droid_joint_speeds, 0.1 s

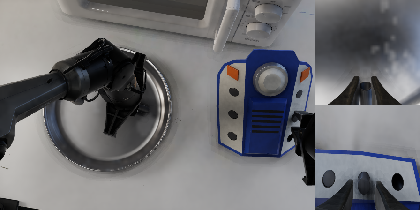R joints -6 75 -26 46 22 36, 274 -258 99, 52 23 -83, -83 -9 -55, 24. L joints -33 115 -67 -9 45 -111, 270 55 15, -4 -13 -99, 98 -18 -2, 13. Camera 83 -32 893, 22 4 -98, 18 -98 0

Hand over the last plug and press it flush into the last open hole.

[0.01, 0.00, -0.01, 0.01, 0.00, 0.00, 0.76, 0.00, 0.00, 0.00, 0.00, 0.00, 0.00, 0.93]
